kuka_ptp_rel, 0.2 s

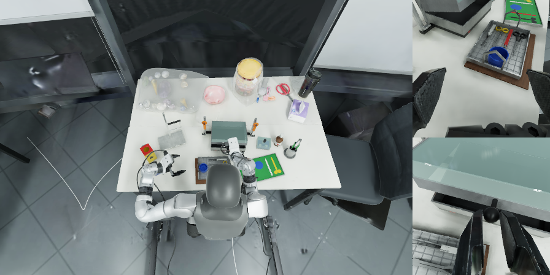R joints -38 -2 3 -25 43 88 -35, 353 -49 93, 77 22 -60, 28 -96 1, 16. L joints 9 64 15 -6 -42 6 -67, 234 201 115, 41 -81 -42, -89 -46 0, 84. Camera -173 44 1160, 47 3 -88, 5 -100 -1

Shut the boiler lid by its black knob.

R: PTP_REL {A1 -0.18, A2 -0.27, A3 0.86, A4 3.13, A5 1.70, A6 -0.56, A7 -1.80}
R: GRIP(11.2)
L: GRIP(85.2)
